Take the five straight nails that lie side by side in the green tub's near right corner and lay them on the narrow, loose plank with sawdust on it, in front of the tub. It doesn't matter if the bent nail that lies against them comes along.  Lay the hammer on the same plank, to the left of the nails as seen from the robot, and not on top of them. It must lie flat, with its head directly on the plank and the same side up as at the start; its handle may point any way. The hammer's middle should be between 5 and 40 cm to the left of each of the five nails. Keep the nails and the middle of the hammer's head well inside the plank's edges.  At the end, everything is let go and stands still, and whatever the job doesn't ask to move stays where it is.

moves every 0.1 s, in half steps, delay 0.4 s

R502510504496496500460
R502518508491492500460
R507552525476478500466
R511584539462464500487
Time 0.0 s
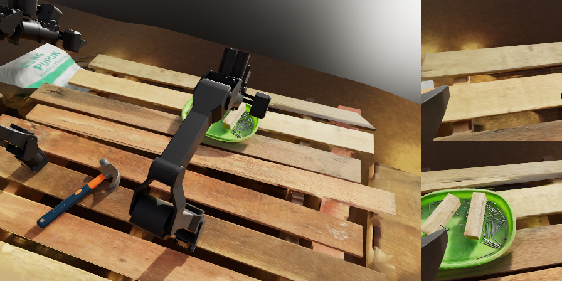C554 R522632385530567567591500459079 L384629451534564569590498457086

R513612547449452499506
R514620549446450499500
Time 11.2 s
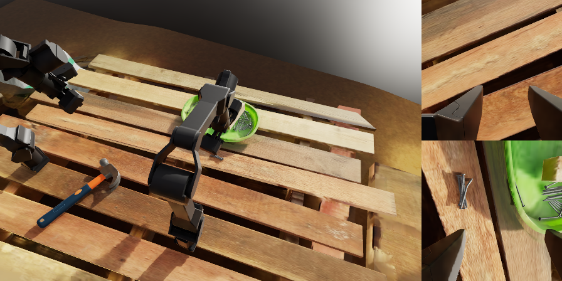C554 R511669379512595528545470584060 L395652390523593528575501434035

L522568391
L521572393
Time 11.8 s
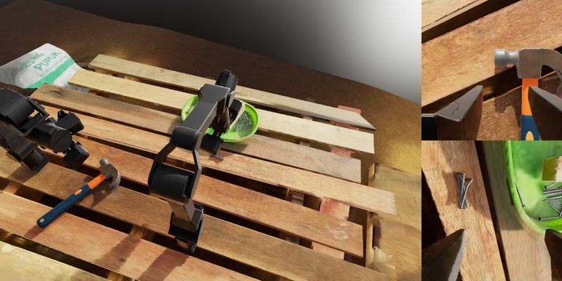C554 R511669379512595528545470584060 L402674354522593528575503434035

L502508499
hold
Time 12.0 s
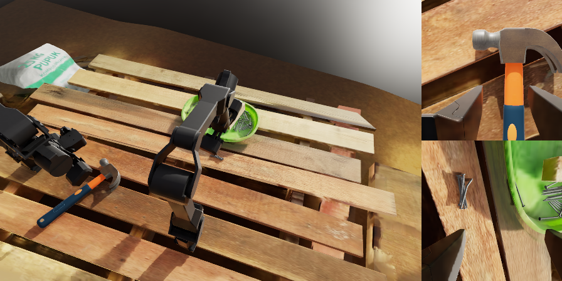C554 R511669379512595528545470584060 L402679350521593529575503434035

hold
hold
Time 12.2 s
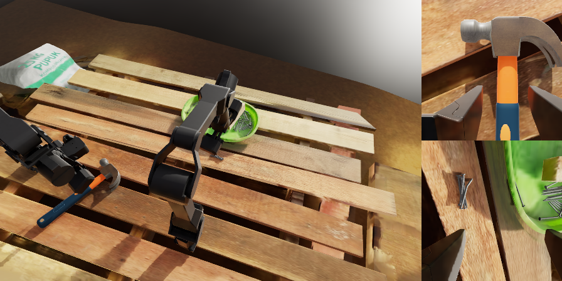C554 R511669379512595528545470584060 L402681349522593529575503434035

hold
L504506498
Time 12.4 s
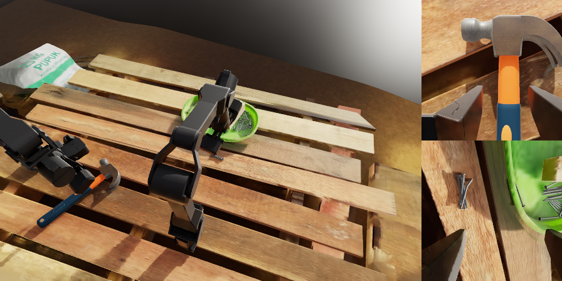C554 R511669379512595528545470584060 L403681349522593529575503434035

L506514495
L512536501
L518554505
L518562511
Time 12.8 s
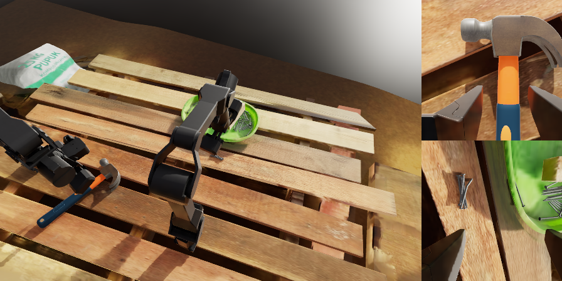C554 R511669379512595528545470584060 L403682349522593529575503434035

L518558514
L513548514
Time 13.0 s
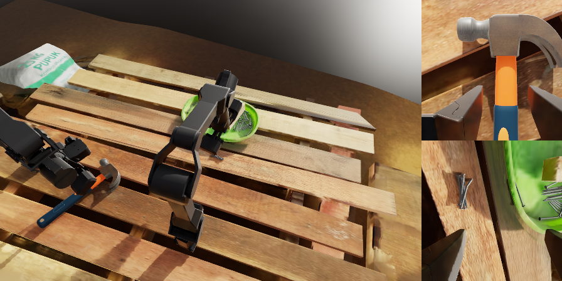C554 R511669379512595528545470584060 L404686349522593529575503434035

L510536511
L505522506
